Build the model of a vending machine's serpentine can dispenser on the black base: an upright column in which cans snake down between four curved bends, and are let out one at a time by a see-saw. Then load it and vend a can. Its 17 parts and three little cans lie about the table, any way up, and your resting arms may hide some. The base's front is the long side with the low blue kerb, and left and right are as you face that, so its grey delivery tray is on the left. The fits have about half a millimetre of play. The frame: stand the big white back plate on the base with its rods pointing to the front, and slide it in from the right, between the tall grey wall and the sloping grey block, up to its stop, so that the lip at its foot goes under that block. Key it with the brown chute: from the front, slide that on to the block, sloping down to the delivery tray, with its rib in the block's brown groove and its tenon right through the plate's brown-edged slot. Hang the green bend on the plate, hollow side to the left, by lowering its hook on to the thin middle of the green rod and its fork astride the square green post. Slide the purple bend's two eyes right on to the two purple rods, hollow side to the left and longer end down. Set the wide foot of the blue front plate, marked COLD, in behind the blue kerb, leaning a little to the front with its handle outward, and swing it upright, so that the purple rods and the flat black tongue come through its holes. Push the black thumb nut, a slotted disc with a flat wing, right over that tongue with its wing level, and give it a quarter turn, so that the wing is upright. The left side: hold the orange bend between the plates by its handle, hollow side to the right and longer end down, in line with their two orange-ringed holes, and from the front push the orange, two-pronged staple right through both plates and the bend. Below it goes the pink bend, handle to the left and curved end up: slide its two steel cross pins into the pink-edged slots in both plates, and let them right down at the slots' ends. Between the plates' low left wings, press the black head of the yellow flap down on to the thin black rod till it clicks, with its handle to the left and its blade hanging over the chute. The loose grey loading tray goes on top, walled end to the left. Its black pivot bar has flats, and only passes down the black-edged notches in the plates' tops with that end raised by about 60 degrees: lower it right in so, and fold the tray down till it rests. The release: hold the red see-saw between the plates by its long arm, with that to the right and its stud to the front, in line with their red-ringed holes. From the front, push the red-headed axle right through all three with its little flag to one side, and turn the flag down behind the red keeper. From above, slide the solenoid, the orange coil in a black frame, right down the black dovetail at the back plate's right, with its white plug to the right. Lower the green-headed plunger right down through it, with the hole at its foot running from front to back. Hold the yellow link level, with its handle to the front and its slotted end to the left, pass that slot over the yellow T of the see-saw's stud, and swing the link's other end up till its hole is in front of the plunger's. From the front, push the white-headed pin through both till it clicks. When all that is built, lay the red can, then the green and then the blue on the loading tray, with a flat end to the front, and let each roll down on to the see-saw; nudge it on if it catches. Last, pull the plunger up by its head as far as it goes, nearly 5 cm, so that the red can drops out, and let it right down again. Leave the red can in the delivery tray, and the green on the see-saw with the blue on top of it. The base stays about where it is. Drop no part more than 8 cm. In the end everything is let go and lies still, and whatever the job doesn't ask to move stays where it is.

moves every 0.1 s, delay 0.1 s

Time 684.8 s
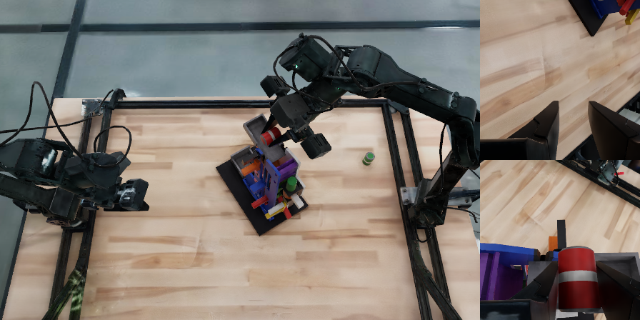C564 R511683351437574475449486585025 L446710319561579492576439478022

hold
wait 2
R499504501501500499490
R499508502
R499510502501500498490
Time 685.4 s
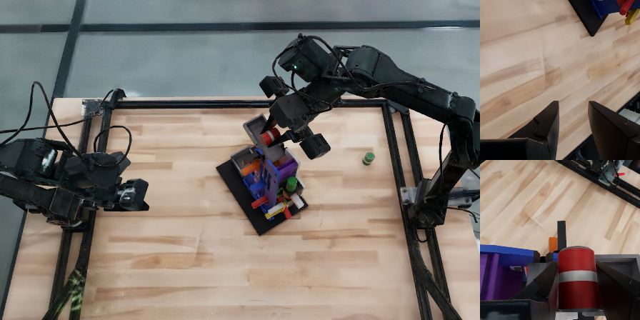C564 R510684352438574475449486585025 L446710319561579492576439478022

R499508501
R499506501
R499506501
R500504501
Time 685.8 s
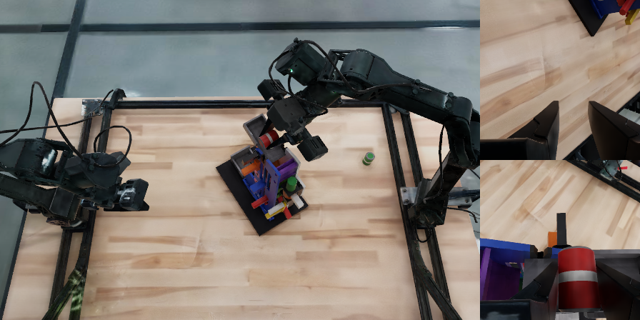C564 R510687352439575475449486585025 L446710319561579492576439478022

R500504500
R500505500
R500504501
hold
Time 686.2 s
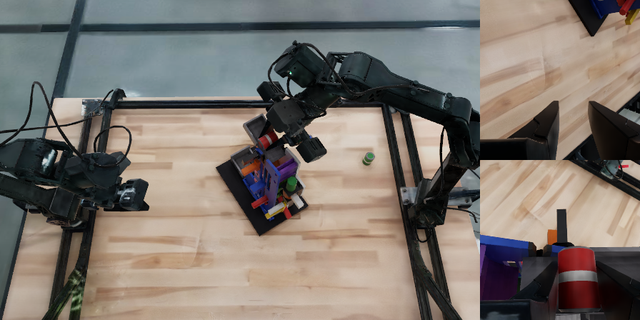C564 R510689352439575476449486585025 L446710319561579492576439478022

hold
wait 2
R500500499500500500514
R500500499500500500510
R500500500500500500508
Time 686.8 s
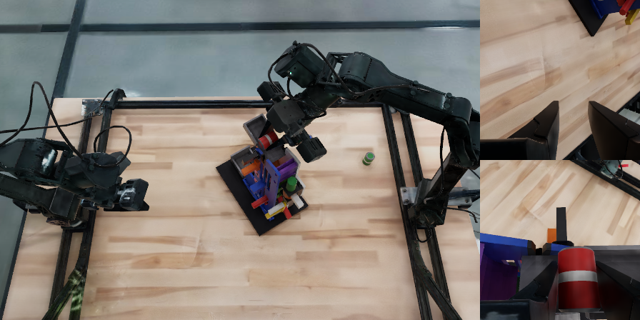C564 R510689352439575476449486585030 L446710319561579492576439478022

hold
hold
hold
R500493499
R501485498
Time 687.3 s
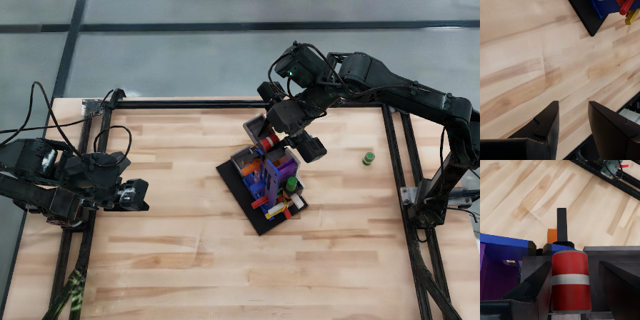C564 R510688352439575476449486585035 L446710319561579492576439478022

R501479497
R501478496
R501485498
R500495499
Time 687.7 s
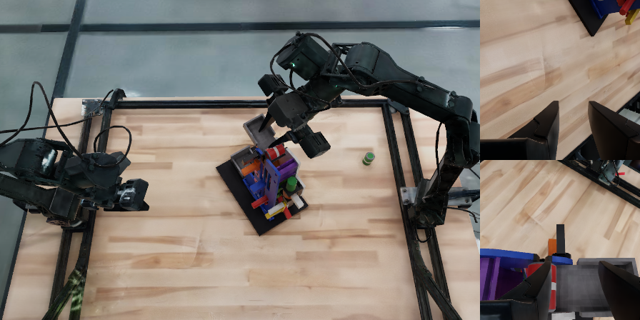C564 R510681351439575476449486585035 L446710319561579492576439478022

R499501500
R500500500
hold
hold
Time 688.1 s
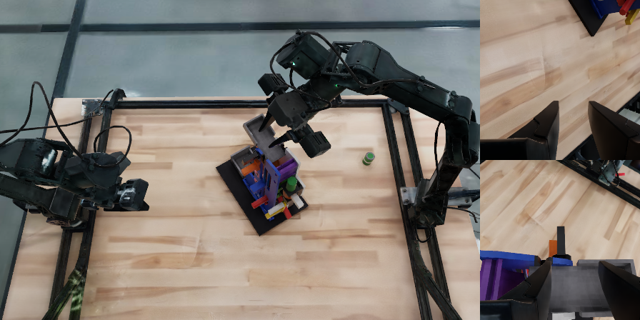C564 R510680351439575476449486585035 L446710319561579492576439478022

hold
hold
hold
hold
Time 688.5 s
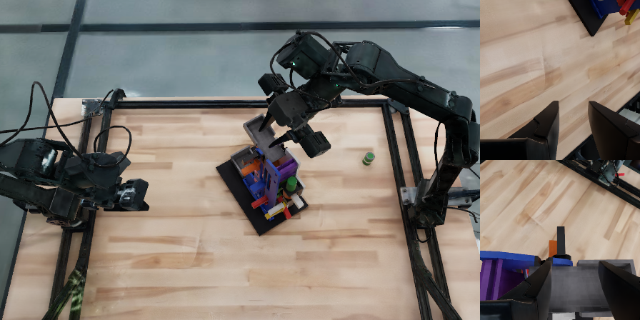C564 R510680351439575476449486585035 L446710319561579492576439478022

R509505511503503496515
R519510523506507493515
R519509522505507494509
R519511519505505493500
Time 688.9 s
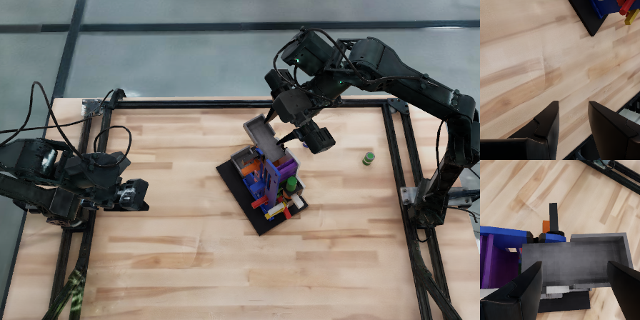C564 R515682356442580483453485587048 L446710319561579492576439478022

R522514520506505491500
R523515521506506490500
R523518518506505489500
R524521516506504488500
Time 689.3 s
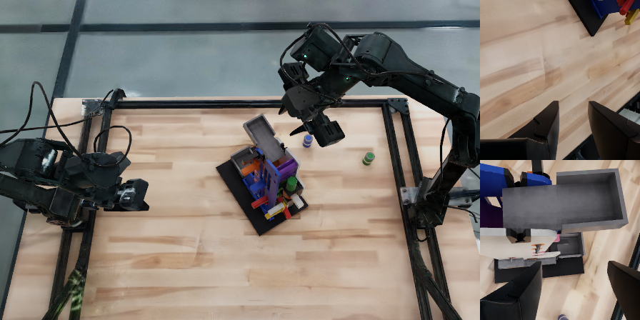C564 R524687364451587493458483589049 L446710319561579492576439478022

R521520513505504490500
R519523510505503489500
R519527508505502487500
R516524507504502488500
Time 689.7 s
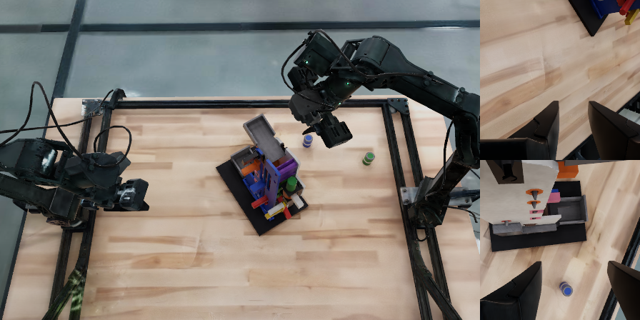C564 R532696369465594501459483590049 L446710319561579492576439478022

R515526504504501489500
R516530502504500487500
R514528501503500488500
R514526500504499488500
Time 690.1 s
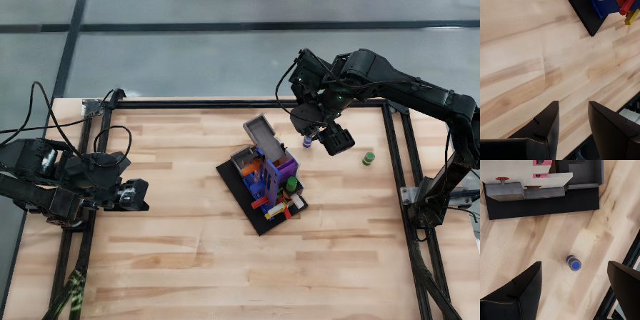C564 R539706371482598507457485589049 L446710319561579492576439478022

R516530499505499487500
R514528499504499488500
R516526498504498489500
R519528497505497487500
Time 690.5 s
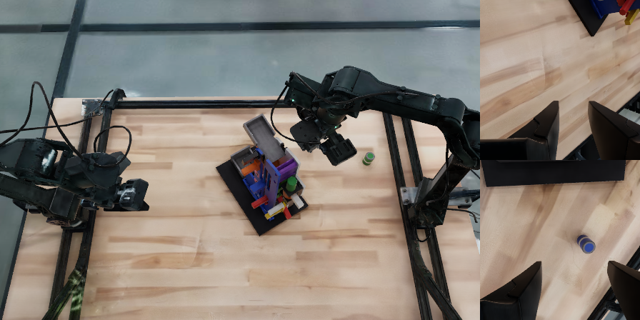C564 R545717370498599513453488588049 L446710319561579492576439478022

R516525498505498489500
R517523498505498489500
R521525498505497487500
R519521498505497489500
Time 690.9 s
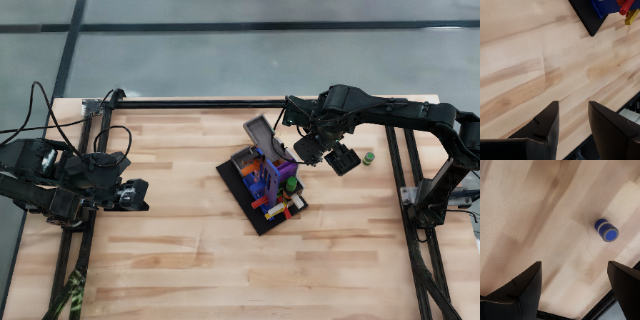C564 R552727369514597520448490585049 L446710319561579492576439478022

R519519498505496489500
R524522498506496487500
R520517498505497489500
R521516499505496489500
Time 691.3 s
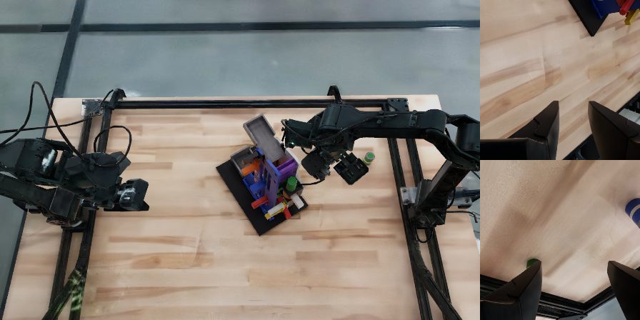C564 R561735368528592528442493581049 L446710319561579492576439478022

R525518498507494487500
R520514499505495490500
R520512499505495491500
R524512500506495489500
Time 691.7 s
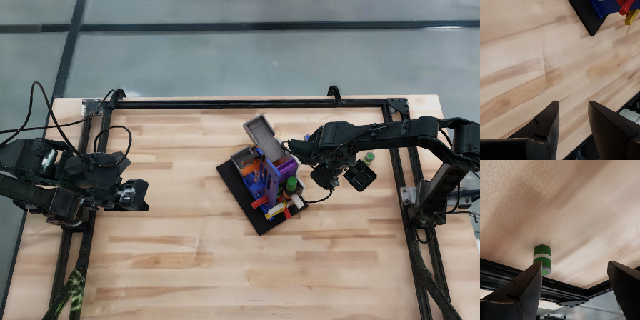C564 R569740368539584537436495577049 L446710319561579492576439478022

R520510500505495490500
R516507500505496492500
R516506500505495493500
R517506500505495492500
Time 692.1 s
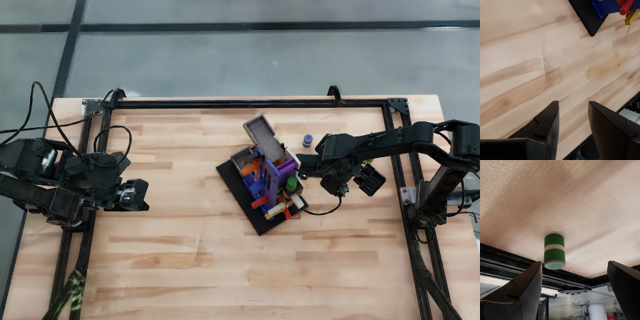C564 R576744368546576546431498572049 L446710319561579492576439478022

R513505501503496494500
R509505502502498497500
R506506503
R505505504501499499500
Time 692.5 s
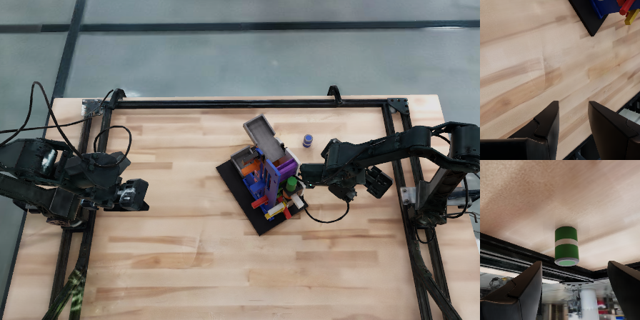C564 R581746368549571551428500569049 L446710319561579492576439478022

R504504503
R503503502
R503504502
R504504502500499499500
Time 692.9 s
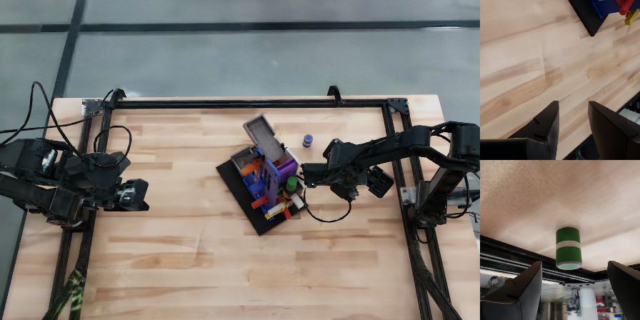C564 R583747369549570552428500569049 L446710319561579492576439478022

R503503502
R502502501
hold
hold
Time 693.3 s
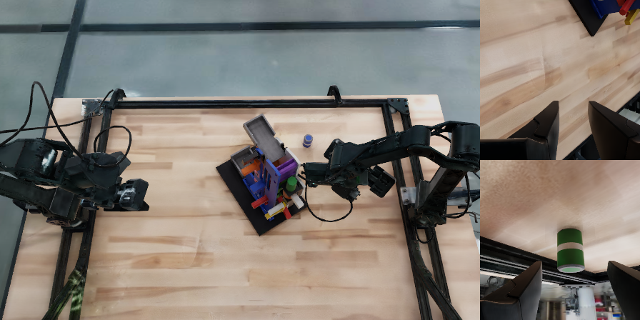C564 R584748370549569552427500568049 L446710319561579492576439478022

hold
R505507505500502499500
R509512510500503500500
R509512510
R506510508500502500500
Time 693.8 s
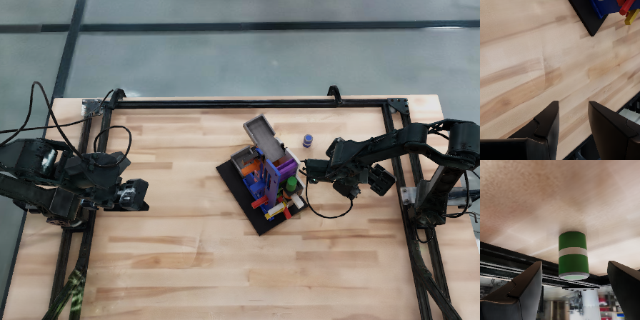C564 R586751372551569551429500570049 L446710319561579492576439478022

R506509506
R505507505500502500500
R504506504
R502504503
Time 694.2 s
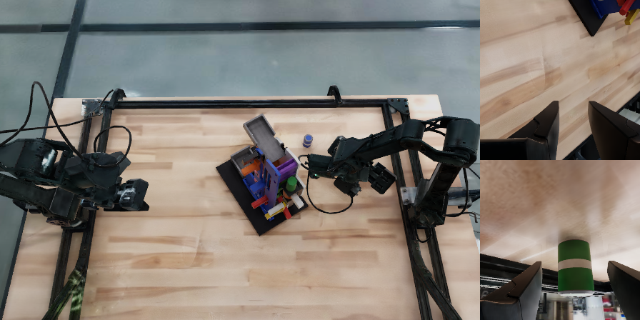C564 R588755375552569550430500572049 L446710319561579492576439478022

R502503502500501500500
R502503503
R502504503
R503504503
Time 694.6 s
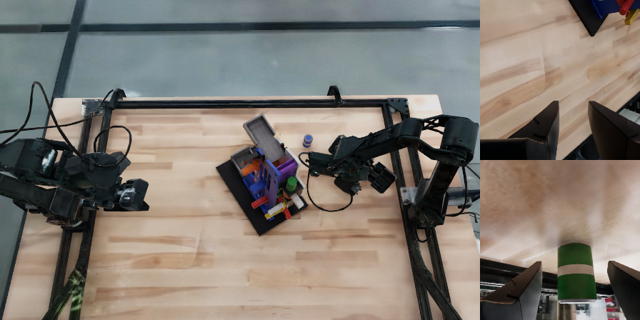C564 R589756376553569549431500573049 L446710319561579492576439478022

R503503502500501500500
R502502501500501500460
R500500500500500500460
R499500500500500500463
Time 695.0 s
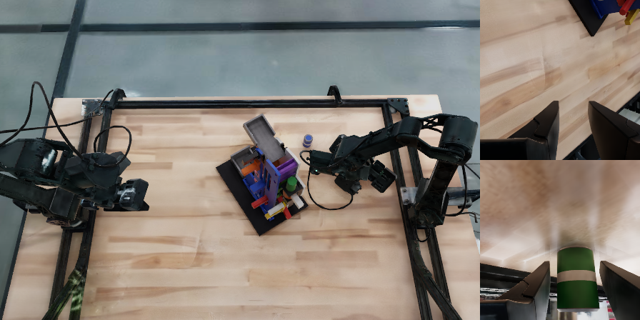C564 R590757377553569549432500573031 L446710319561579492576439478022

R500500500500500500475
R500500500500500500475
R500500500500500500475
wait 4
R500492500
R500484500
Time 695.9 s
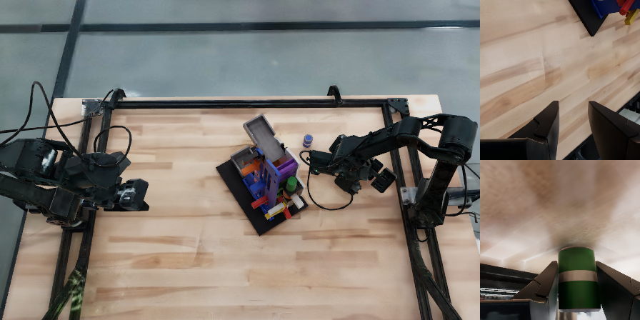C564 R590757377553569549432500573025 L446710319561579492576439478022

R493477502500501504490
R487475504500502507490
R476481506499503513490
R468488508499504517490
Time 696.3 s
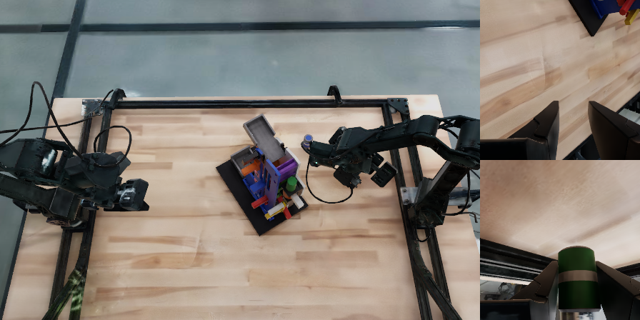C564 R586748378549573548433496574025 L446710319561579492576439478022

R477494506500503512490
R478493505499503511490
R472490505498503514490
R475490505499502513490
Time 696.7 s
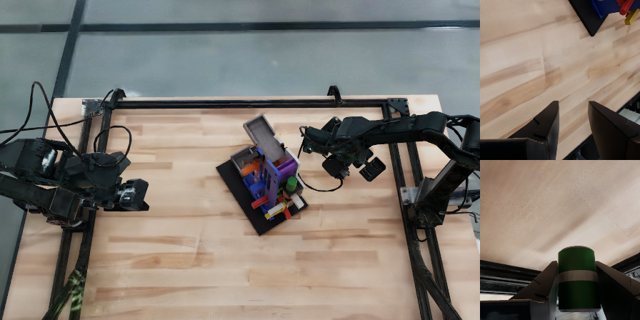C564 R576745380537581545438486577025 L446710319561579492576439478022

R476490504498502512490
R471487504497502514490
R474488503497501512490
R473485501496501513490
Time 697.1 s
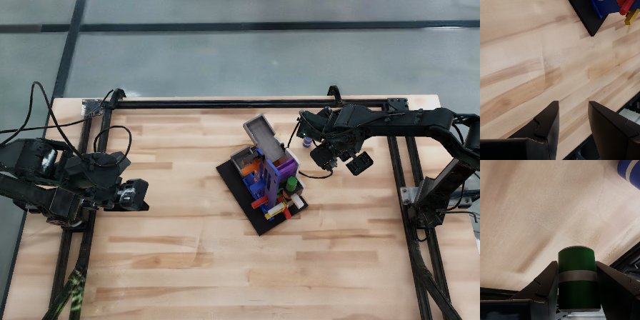C564 R566740382523588541444478580025 L446710319561579492576439478022

R466479500496502517490
R461473499494502519490
R462472497493502519490
R464470495492501519490
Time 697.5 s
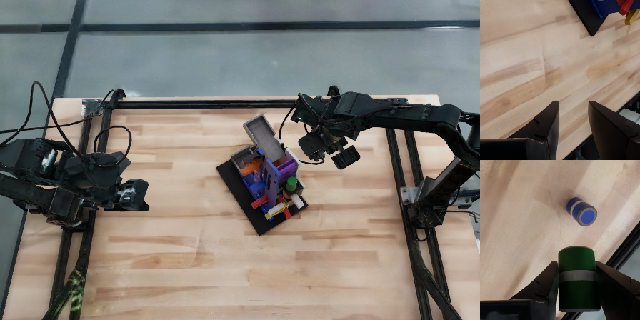C564 R553732382504594535452471583025 L446710319561579492576439478022

R466468494492501518490
R467465492492500518490
R468463490492500518490
R471461487491500517490
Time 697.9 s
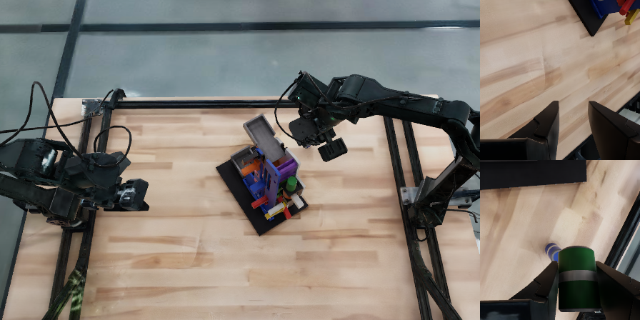C564 R539720379480595525461469587025 L446710319561579492576439478022

R473459486490499517490
R476458483489498517490
R478456482489498517490
R481455478488498515490
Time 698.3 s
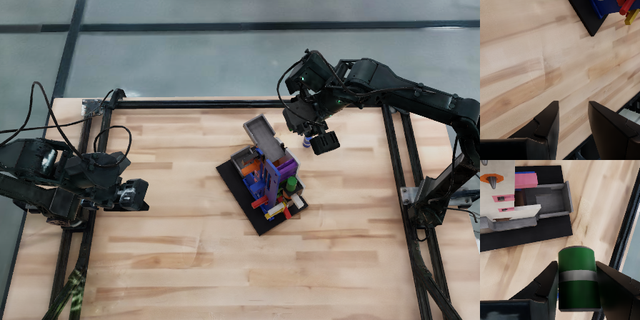C564 R528704373458590511467473590025 L446710319561579492576439478022

R483455476487497514490
R484457473487495514490
R484461472488493513490
R483477476492491508490
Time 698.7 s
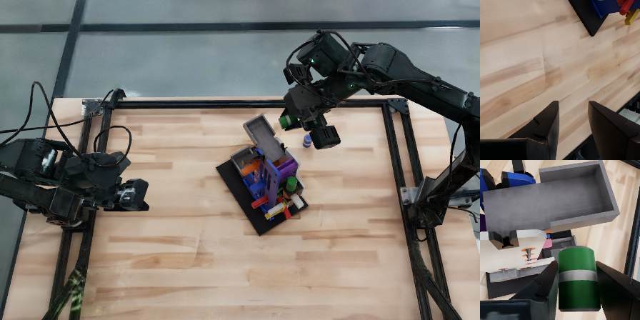C564 R521687364441580494467483593025 L446710319561579492576439478022

R484491481496491504490
R486500486498492502490
R489499489499493503490
R492499493500495502490
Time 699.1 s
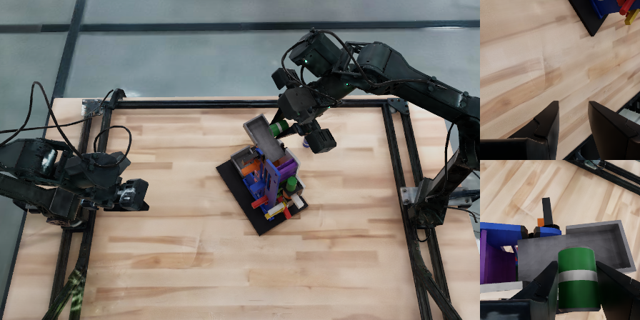C564 R515683356437576482458487590025 L446710319561579492576439478022

R494499495500496501490
R495499494499496501490
R495499495499497502490
R496500495499497501490
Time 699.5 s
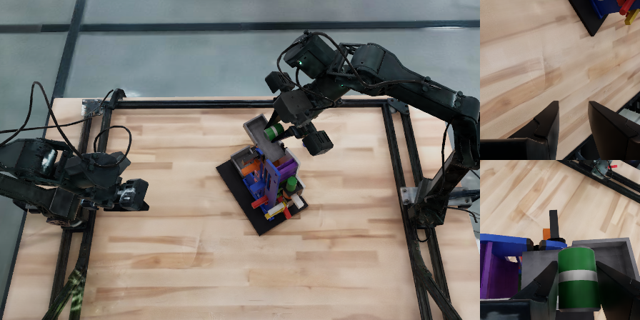C564 R512683354437574478453486587025 L446710319561579492576439478022

R496500496
R496499496500497501490
R497499495500497501490
R498500497
